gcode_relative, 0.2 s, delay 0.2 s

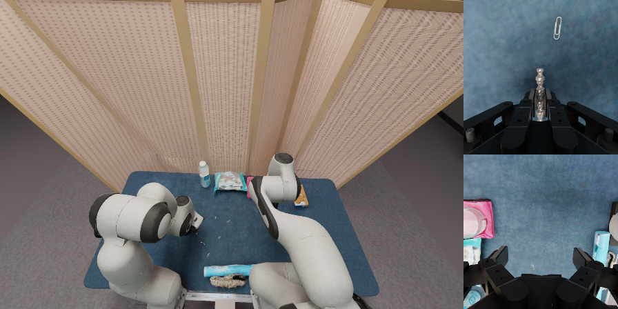R 336 -253 324, 1 -1 -100, -100 -1 -1, 85. L 302 173 30, -6 0 -100, -89 45 5, 11. Camera -119 -44 1171, 67 -2 -74, -1 -100 2

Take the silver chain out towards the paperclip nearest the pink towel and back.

T2 G91 G1 X0.4 Y0.2 Z0.6 A0.0 B0.0 C0.0 S0.0
